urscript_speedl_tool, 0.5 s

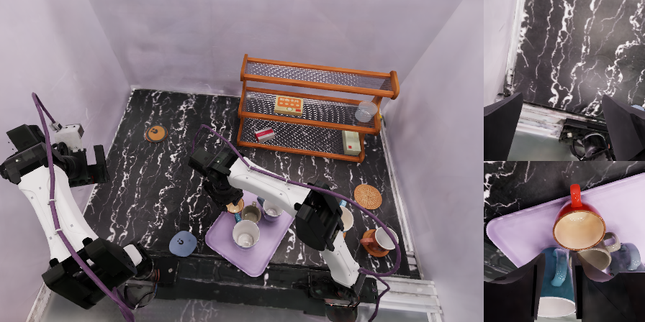R -33 793 301, -7 99 10, 79 0 61, 26. L -421 671 329, -9 86 50, 98 -1 18, 89. Camera 893, 1 86 50, 100 -1 0

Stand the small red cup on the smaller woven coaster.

speedl(in_tool([-0.004, -0.007, 0.078, 0.00, 0.00, 0.00]), a=5) # right
rq_move(180) # right
speedl(in_tool([0.000, 0.000, 0.000, 0.00, 0.00, 0.00]), a=5) # left
rq_move(0) # left
